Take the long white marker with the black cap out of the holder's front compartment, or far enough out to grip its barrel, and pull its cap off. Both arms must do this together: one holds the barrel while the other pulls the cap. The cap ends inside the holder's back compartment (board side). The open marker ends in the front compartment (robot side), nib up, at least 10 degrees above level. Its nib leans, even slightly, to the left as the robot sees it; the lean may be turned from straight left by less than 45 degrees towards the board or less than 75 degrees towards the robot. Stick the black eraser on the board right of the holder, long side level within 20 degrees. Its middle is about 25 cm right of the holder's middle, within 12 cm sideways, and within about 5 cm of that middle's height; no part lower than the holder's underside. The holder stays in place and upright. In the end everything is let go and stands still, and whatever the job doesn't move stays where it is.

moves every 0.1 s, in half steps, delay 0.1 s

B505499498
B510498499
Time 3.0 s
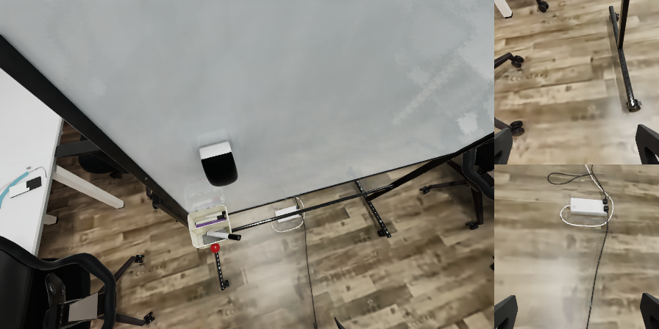C563 R588762199491562578596485523089e616733050 L445759166472558576596517522089e489733020 E500516

B514497500
B518496500
B519495500
B519495500
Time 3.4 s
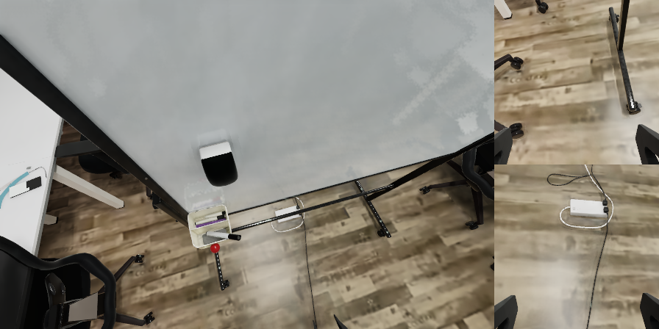C563 R588762202491562578596485523089e616733053 L445759169472558576596517522089e489733023 E500516

B519495500
B519495500
B519495500
B519495500
